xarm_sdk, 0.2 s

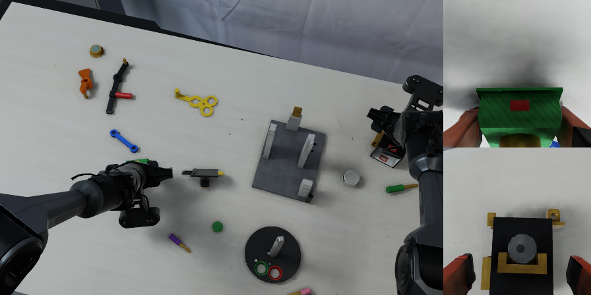R 566 -302 89, 47 -14 -87, -30 -95 0, 77. L 362 235 17, 47 17 -87, -34 94 0, 57. Camera 68 -32 895, 41 10 -91, 25 -97 0
right.set_servo_cartesian([566.5, -302.4, 88.6, -179.7, -29.8, -17.5])
right.set_gripper_position(657)
left.set_servo_cartesian([362.0, 234.6, 17.3, -179.9, 29.8, -159.9])
left.set_gripper_position(487)

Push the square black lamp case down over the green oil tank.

right.set_servo_cartesian([566.4, -302.3, 88.6, -179.8, -29.7, -17.5])
right.set_gripper_position(659)
left.set_servo_cartesian([361.5, 234.5, 19.3, -179.8, 29.8, -150.5])
left.set_gripper_position(141)
